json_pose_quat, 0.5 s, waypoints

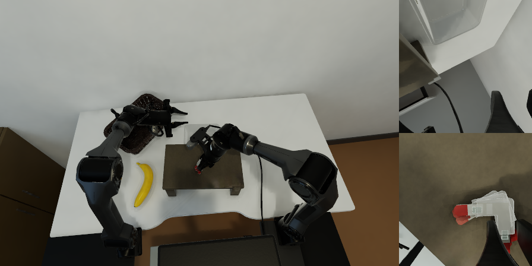R 242 -17 139, 9 22 -97, 72 -69 -9, 24. L 410 62 198, 25 -84 -48, 90 2 44, 29. Camera -108 25 924, 52 -2 -85, -7 -100 -2
{"right": {"position": [0.242, -0.017, 0.139], "rotation": [0.083, -0.916, -0.384, -0.084], "gripper": 0.024}, "left": {"position": [0.410, 0.062, 0.198], "rotation": [0.474, 0.677, 0.532, -0.186], "gripper": 0.029}}

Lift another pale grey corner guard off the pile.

{"right": {"position": [0.243, -0.018, 0.137], "rotation": [0.083, -0.916, -0.383, -0.086]}, "left": {"rotation": [0.475, 0.676, 0.532, -0.187], "gripper": 0.030}}
